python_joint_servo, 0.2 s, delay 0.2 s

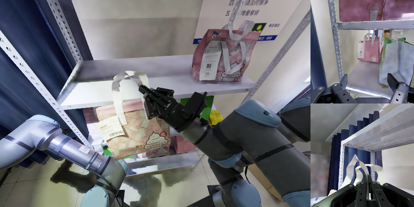R joints 13 -59 -105 -168 -43 159, 238 103 889, 58 75 32, 79 -61 0, 7. L joints -22 -150 -68 -129 48 170, 478 687 249, 35 -92 -17, -93 -36 1, 88. Camera -69 79 1140, 69 -3 -72, -4 -100 1
right.servo_j([0.225, -1.034, -1.826, -2.940, -0.753, 2.771])
right.gripper.move(0.007)
left.servo_j([-0.383, -2.613, -1.184, -2.248, 0.837, 2.972])
left.gripper.move(0.088)

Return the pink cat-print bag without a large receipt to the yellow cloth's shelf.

right.servo_j([0.198, -0.901, -2.272, -2.619, -0.738, 2.759])
right.gripper.move(0.000)
